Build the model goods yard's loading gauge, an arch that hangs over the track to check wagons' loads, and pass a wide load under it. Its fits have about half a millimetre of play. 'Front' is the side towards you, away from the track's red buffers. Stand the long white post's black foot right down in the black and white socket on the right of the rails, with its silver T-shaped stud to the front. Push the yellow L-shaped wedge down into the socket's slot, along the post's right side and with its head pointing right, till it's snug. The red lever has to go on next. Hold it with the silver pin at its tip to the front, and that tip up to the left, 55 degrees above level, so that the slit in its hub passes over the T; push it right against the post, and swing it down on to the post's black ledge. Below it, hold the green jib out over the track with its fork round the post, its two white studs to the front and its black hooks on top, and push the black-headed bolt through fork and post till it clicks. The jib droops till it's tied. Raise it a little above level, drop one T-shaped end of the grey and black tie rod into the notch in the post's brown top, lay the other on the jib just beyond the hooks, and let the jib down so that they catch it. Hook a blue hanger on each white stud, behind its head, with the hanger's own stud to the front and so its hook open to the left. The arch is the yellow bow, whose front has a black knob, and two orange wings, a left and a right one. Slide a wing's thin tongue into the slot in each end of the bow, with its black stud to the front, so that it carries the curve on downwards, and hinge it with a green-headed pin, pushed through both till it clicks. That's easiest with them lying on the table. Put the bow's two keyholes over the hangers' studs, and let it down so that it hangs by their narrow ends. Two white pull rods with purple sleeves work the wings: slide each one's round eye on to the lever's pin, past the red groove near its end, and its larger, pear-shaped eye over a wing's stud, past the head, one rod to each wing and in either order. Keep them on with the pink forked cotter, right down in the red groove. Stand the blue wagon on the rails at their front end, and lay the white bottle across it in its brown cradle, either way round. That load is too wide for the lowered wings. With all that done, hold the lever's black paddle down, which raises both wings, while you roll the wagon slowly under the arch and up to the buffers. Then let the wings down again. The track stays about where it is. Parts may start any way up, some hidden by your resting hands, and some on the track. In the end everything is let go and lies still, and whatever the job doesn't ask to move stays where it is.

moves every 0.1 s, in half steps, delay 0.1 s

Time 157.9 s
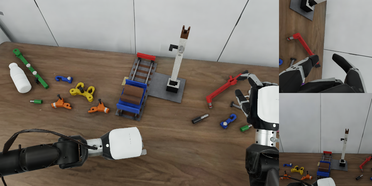C562 R577642330486559579499420560026e588657218 L495686292507600499599493490012e395648271

L500514498
L502512498
L504508497
L501508496
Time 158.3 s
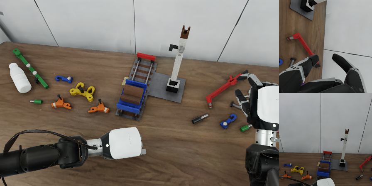C562 R577642330486560579499420560026e588657218 L495688293507600498599493491012e395649270

L501508496
L501508496
L499508496
L499506496
L501506496
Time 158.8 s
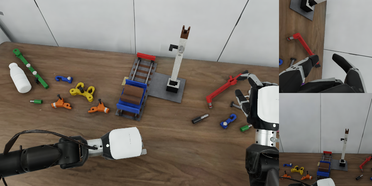C562 R577642330486560579499420560026e588657218 L495688293508600499599492491012e395649270

L501506496
L500500500
L500500500
hold
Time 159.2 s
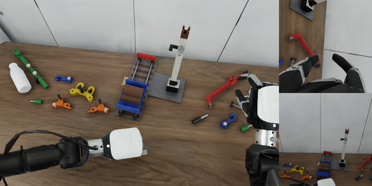C562 R577642330486560579499420560026e588657218 L496688292508600499599492490012e395649270

L498498500
hold
hold
hold
